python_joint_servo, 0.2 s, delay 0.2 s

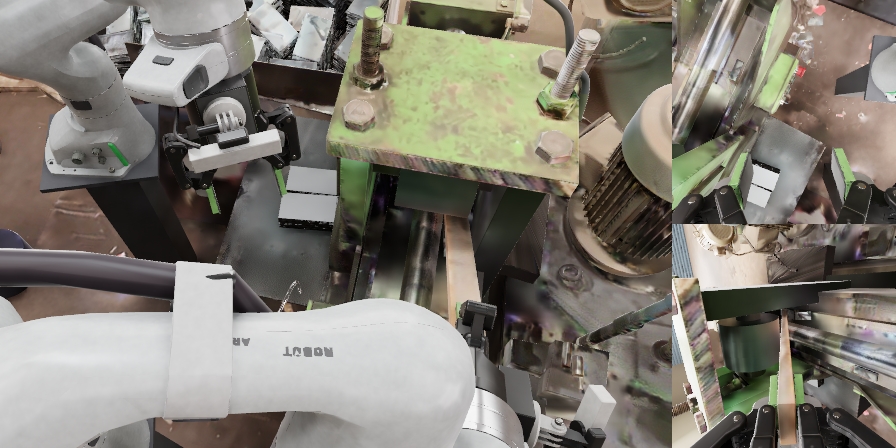R joints 26 -20 -43 -131 43 117 -13, 514 -308 398, 33 71 -62, -22 -58 -79, 13. L joints -55 -20 3 -128 -10 125 33, 294 -125 409, 6 -34 -94, -98 -18 0, 74. Camera 347 -490 974, 7 48 -87, 99 -14 0
right.servo_j([0.453, -0.353, -0.744, -2.279, 0.749, 2.038, -0.225])
right.gripper.move(0.013)
left.servo_j([-0.960, -0.355, 0.044, -2.239, -0.171, 2.174, 0.572])
left.gripper.move(0.074)

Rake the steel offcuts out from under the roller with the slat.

right.servo_j([0.458, -0.325, -0.746, -2.291, 0.758, 2.081, -0.246])
right.gripper.move(0.000)
left.gripper.move(0.075)
